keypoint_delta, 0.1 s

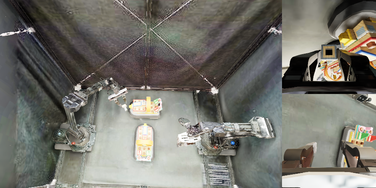R 248 1018 149, -35 89 -28, -90 -40 -15, 52. L -134 1116 455, 42 72 -56, 90 -21 39, 31. Camera 1228, 0 90 44, 100 0 0

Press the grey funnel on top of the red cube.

R483492496477495491478474489 L509482479491496493548484515
